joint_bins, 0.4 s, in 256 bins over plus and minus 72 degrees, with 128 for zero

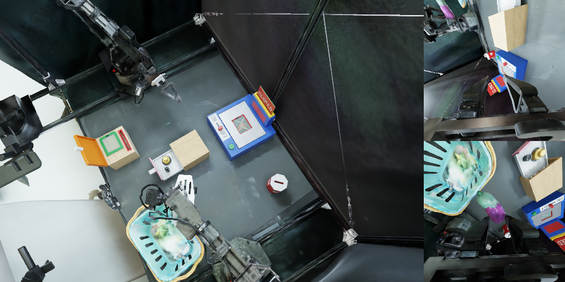R joints 13 -13 18 -6 85 -40, -43 -187 226, 11 2 -99, 57 82 8, 31. L joints 25 -39 69 63 -14 48, 102 169 199, 19 -90 -40, 17 43 -89, 34. Camera -33 -301 1193, 15 26 -95, 86 -50 0

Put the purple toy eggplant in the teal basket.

142 124 134 131 126 147 99 155 145 123 138 102 131 144
